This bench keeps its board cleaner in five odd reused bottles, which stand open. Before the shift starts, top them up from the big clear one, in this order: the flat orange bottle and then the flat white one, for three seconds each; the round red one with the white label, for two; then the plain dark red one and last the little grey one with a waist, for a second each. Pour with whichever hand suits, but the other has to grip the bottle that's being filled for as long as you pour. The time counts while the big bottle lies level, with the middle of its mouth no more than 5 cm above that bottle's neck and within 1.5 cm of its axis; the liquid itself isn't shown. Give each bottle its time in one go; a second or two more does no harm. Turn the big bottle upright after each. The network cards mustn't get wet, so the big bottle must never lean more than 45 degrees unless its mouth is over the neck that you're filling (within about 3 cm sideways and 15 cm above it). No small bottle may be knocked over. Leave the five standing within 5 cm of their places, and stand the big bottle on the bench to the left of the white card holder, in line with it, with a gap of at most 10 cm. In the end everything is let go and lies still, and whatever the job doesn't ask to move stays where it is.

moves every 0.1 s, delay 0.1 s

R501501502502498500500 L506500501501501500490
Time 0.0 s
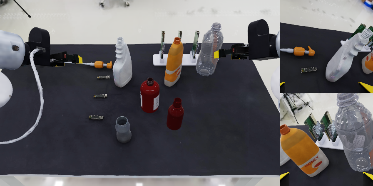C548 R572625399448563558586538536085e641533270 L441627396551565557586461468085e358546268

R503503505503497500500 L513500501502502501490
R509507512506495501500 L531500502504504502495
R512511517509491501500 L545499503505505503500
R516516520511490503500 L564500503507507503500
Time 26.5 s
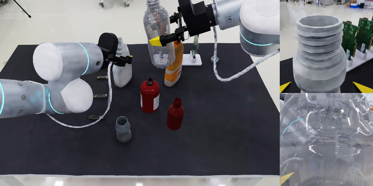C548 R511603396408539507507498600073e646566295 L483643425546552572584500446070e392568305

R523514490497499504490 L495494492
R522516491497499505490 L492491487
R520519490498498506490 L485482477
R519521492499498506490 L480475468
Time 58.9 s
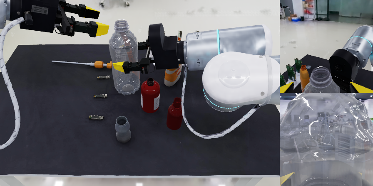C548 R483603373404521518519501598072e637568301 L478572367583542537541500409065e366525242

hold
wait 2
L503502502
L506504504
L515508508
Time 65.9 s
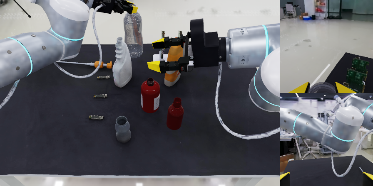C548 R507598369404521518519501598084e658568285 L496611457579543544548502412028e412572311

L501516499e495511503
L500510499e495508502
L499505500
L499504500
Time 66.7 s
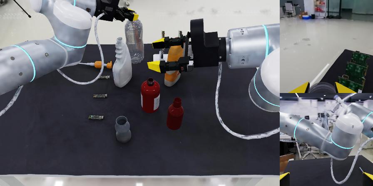C548 R507598368404521518519501598084e658568285 L496617457579543544548501412028e411575312

hold
L499501500500500500540
L500501500500500500540
L500500500500500500540
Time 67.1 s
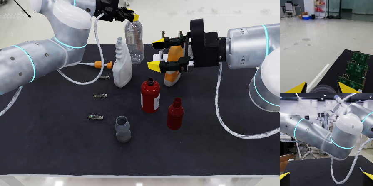C548 R507598368404521518519501598084e658568285 L496617457579543544548501412045e411576312

L500501500500500500529
L500501500500500500515
L500501500500500500506
hold
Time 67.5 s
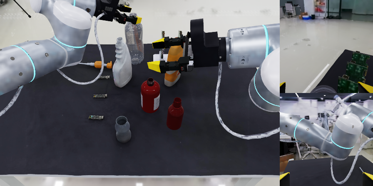C548 R507598368404521518519501598084e658568285 L496617457579542544548501412084e411576312

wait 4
L498499499
L497498498
L490494494
L484491492
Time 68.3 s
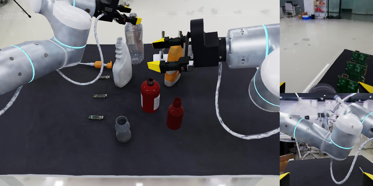C548 R507598368404521518519501598084e658568285 L495617456579543543548501412084e408574311

L471483486
L460478480
L458476481
L461478483
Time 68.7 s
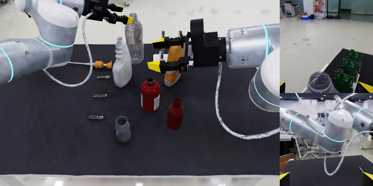C548 R507598368404521518519501598084e658568285 L486612450579543543547501412084e399568307

L474484488
L483489492
L492494496
L497498498
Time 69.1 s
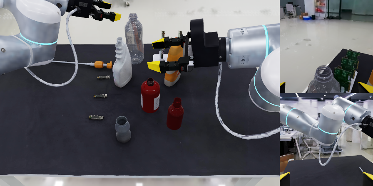C548 R507598368404521518519501598084e658568285 L477607446579542544548501412084e391562303

hold
hold
hold
hold
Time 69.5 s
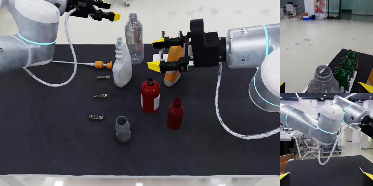C548 R507598368404521518519501598084e658568285 L476607446579542544548501412084e391561302

hold
hold
hold
hold
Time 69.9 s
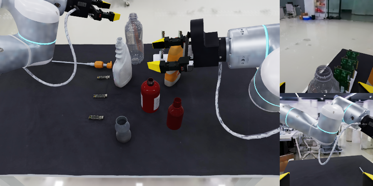C548 R507598368404521518519501598084e658568285 L476607446579542544548501412084e391561302

hold
hold
hold
hold
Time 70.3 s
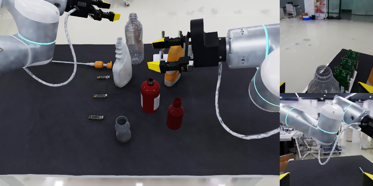C548 R507598368404521518519501598084e658568285 L476607446579542544548501412084e391561302

done
